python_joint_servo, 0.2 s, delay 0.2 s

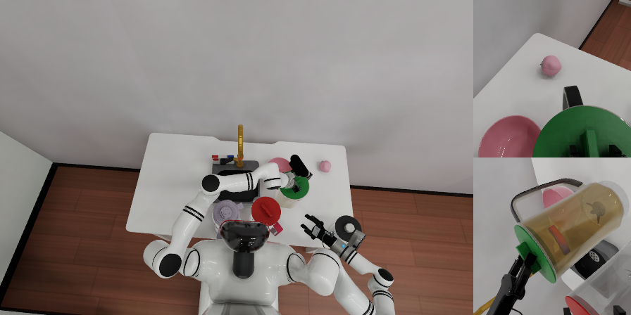R joints -43 72 81 92 -27 67 -2, 187 -270 252, 65 69 -33, -58 16 -80, 51. L joints -109 -108 -42 -52 98 -56 -22, 358 -232 257, 26 -43 -86, -87 -49 -1, 40. Camera -23 16 1345, 42 2 -91, 5 -100 0
right.servo_j([-0.756, 1.252, 1.407, 1.598, -0.475, 1.170, -0.033])
right.gripper.move(0.051)
left.servo_j([-1.903, -1.888, -0.735, -0.901, 1.714, -0.977, -0.376])
left.gripper.move(0.040)

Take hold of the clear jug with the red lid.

right.servo_j([-0.884, 1.241, 1.325, 1.706, -0.415, 1.111, 0.131])
right.gripper.move(0.052)
left.servo_j([-1.903, -1.887, -0.734, -0.901, 1.713, -0.976, -0.376])
